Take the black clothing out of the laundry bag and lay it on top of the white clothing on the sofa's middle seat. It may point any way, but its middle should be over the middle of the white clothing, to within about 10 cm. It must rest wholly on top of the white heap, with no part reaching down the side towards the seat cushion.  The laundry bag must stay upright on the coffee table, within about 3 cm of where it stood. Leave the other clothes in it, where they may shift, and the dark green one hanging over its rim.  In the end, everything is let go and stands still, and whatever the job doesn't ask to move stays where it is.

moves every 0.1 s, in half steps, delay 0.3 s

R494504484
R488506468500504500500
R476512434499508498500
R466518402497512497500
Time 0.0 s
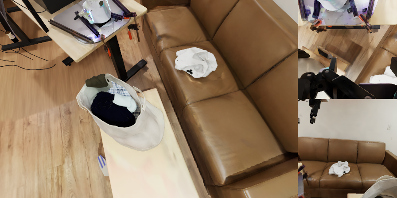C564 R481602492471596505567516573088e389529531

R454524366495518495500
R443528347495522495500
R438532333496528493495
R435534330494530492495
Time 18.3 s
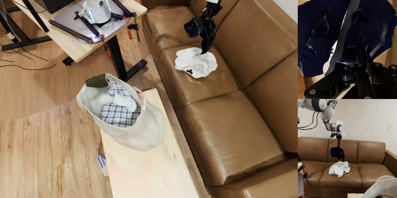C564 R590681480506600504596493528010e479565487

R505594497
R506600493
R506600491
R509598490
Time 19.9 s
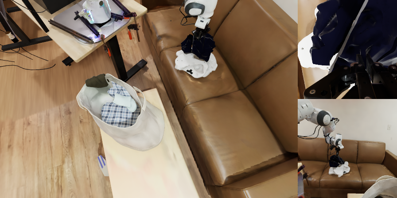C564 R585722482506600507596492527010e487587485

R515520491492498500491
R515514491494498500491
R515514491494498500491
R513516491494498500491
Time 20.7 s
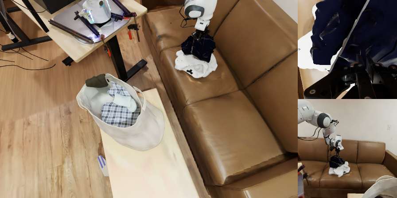C564 R587726483507600505596492528010e488591487

R498498493
R495496497
R494496498
R494498500
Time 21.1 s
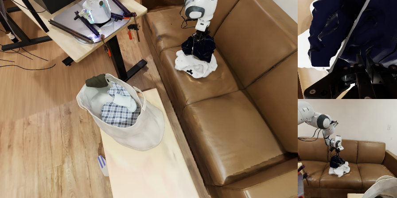C564 R588727482507600503595492529010e488593487

R496498501
R496498501
R496498501
R496498501
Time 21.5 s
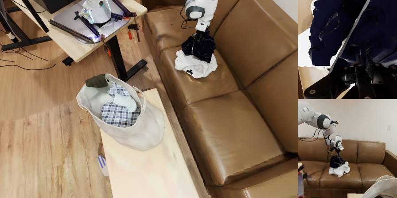C564 R588727481506600503596493528010e488593487

R496498501
R497498503
R497498503
R497496503
R497498503502500501531
R497498503502500501531
R497496503502500501529
R499496504500500500520
R498496506500500500512
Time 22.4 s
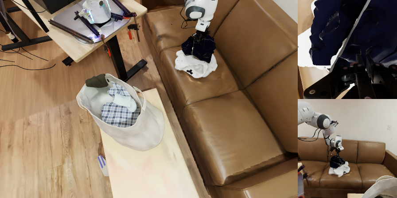C564 R587727481506600503596493528019e488593487

R498498506
R498498506
R497500503
R497500503
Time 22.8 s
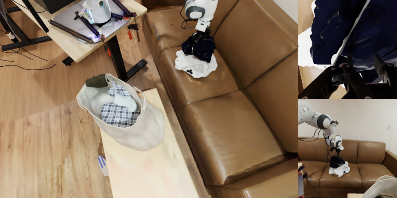C564 R588727481506600503596493528040e488593487

hold
hold
hold
hold
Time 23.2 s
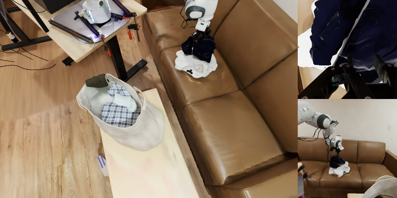C564 R587727481506600504596493528040e488592487

R500486500
R500470500
R496442499
R492416500
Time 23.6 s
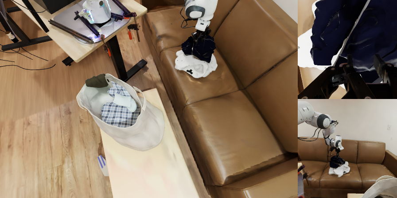C564 R587726482506600504596493528040e488590487

R477388500500500500540
R464368503502500501540
R445360506502500501540
R428358508503502503536
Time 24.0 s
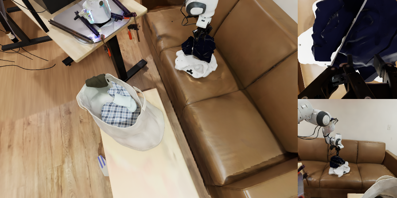C564 R588717482507600503596493528043e486584488

R410364512503502503527
R401370515504502501519
R403384516506502502510
R409396516506502502500
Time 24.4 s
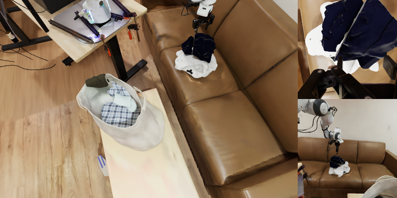C564 R582697482507600502596493529077e479566488

R426418514506502500500
R443436512506502500500
R464462509506500500500
R483480508507500498500
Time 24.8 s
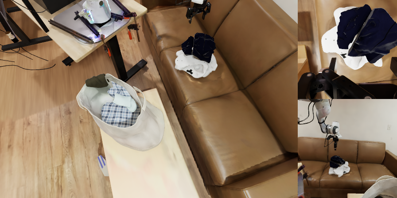C564 R568680484506600501596494528088e468550490

R497490505507500498500
R505496505507500498500
R511496505507500498500
R514494504507500496500
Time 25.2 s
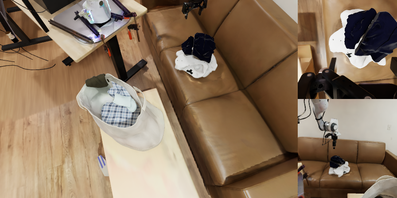C564 R564677484505600501596495528088e464545491

R514494502505500497500
R513496499
R513496499
R510498501
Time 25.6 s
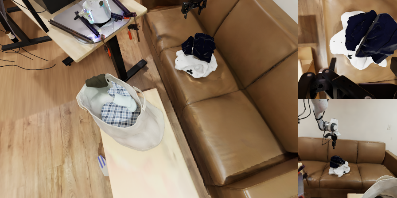C564 R564677485505600503596494527088e463545491

R510500501
R506502500
R504504499
R502504499
